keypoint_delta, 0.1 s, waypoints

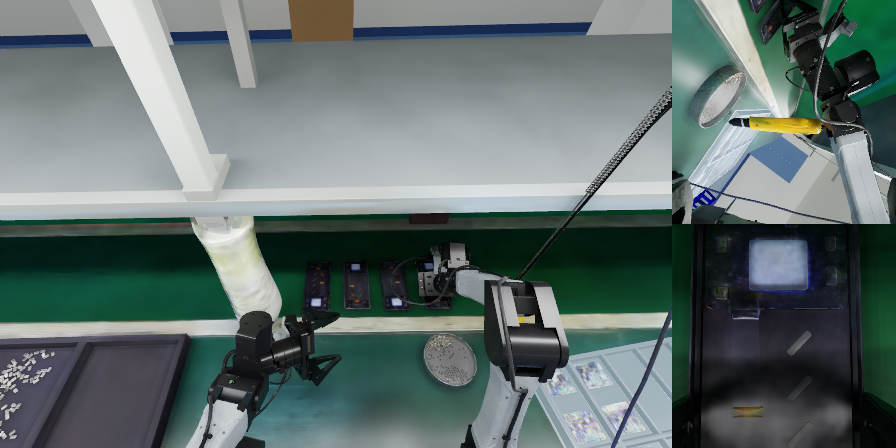R 284 829 506, 0 87 49, 100 -1 1, 80. L -17 660 274, 86 30 41, 0 -80 59, 97. Camera 839, -1 74 68, 100 2 0

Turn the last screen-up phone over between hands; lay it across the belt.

R500500500480500499517501499 L500499500502499502500506496
